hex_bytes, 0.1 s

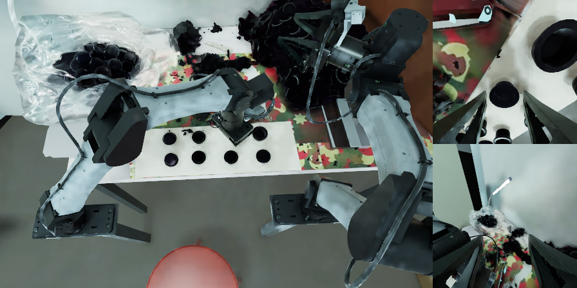R 153 396 421, -85 1 53, 53 1 85, 73. L 42 699 331, 3 100 4, 65 1 -76, 59. Camera 719, 0 92 39, 100 0 0

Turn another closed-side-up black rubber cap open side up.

8008008008008008003DB8057E97808147EC7A762A
